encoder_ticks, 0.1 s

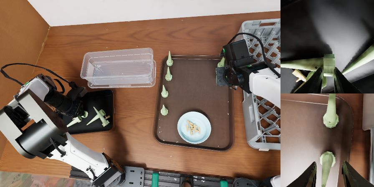R joints 20 102 62 -22 7 12, 396 -143 70, 46 3 -89, 7 -100 1, 33. L joints 43 110 71 -60 5 55, 229 450 41, -4 -15 -99, -20 -97 15, 13. Camera 40 24 754, 37 22 -91, 10 -98 -19
2278,3210,2748,1795,2125,2190,33,2537,3305,2858,1369,2103,2678,13

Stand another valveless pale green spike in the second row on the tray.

2278,3202,2760,1793,2122,2190,34,2537,3305,2858,1369,2103,2677,7
